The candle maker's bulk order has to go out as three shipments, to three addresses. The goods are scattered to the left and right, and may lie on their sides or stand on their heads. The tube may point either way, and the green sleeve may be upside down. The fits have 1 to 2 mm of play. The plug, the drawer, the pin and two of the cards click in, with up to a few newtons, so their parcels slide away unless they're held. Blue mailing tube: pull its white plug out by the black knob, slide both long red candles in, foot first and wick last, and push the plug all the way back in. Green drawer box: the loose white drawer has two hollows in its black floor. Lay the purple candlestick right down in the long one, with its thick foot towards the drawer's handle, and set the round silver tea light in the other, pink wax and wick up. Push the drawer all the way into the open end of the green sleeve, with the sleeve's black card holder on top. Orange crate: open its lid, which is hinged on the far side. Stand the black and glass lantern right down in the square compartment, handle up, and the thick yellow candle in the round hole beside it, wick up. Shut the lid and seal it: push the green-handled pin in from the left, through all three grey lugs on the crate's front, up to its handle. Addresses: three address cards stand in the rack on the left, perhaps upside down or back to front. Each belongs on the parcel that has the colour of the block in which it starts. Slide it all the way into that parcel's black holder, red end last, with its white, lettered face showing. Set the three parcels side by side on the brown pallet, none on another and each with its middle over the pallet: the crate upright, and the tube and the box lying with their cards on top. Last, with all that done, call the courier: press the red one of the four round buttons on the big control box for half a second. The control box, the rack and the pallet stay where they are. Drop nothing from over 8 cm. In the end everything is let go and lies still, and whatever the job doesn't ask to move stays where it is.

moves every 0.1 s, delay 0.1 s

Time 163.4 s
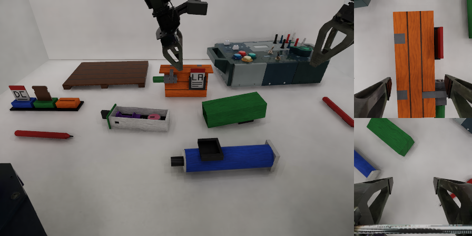C536 R571544352469595509430484430067 L502560391534594499498500400067

R513506493498505499500
R511506495498503499500
R510506496498503499500
R509506497498502499500
R509506496
R509506496498503499500
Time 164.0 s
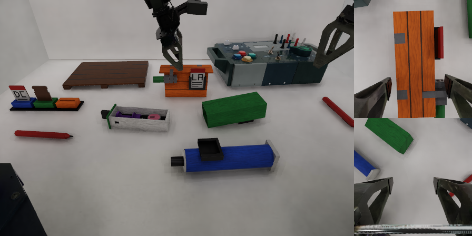C536 R573544352470595510428484432067 L502560391534594499498500400067

R507505497
R504504498
R502503498
R501502499
hold
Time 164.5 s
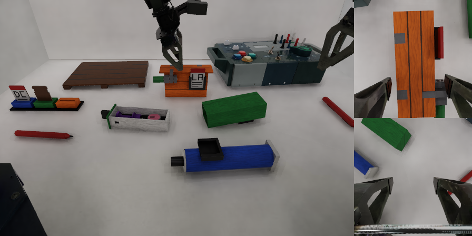C536 R574545351471595509427484433067 L502560391534594499498500400067

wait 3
L501502500
L501506501
L501505502
L502509501
L503511500
L504512500
